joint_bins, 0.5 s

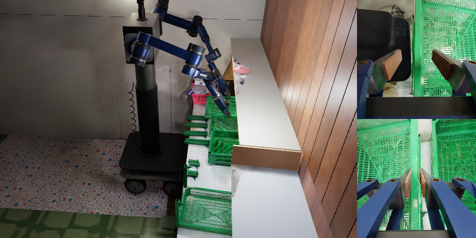R joints -20 63 -80 44 49 92, 552 -187 195, 53 9 -84, -4 -99 -12, 14. L joints 15 84 -60 131 -50 93, 563 66 196, 53 -11 -84, -3 -99 12, 58. Torso joints 203. Base. Camera 362 -1969 1366, -7 82 -56, 100 9 0

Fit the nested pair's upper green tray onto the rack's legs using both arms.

128 128 128 128 128 128 0 128 128 128 128 128 128 0 128 128 128 128
